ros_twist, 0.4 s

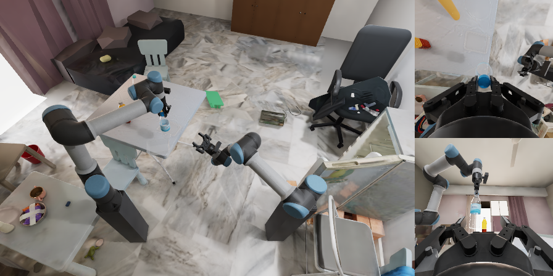R 403 68 867, 36 77 52, 91 -42 0, 85. L 448 279 1061, -1 1 -100, -26 -97 -1, 30. Camera -540 0 2066, 62 -1 -79, -1 -100 0

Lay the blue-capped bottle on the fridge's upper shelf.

right_twist: {linear: {x: 0.000, y: 0.000, z: 0.000}, angular: {x: 0.00, y: 0.00, z: 0.00}}
right_gripper: {position: 0.085}
left_twist: {linear: {x: -0.020, y: -0.257, z: 0.000}, angular: {x: 0.01, y: 0.01, z: -0.15}}
left_gripper: {position: 0.000}
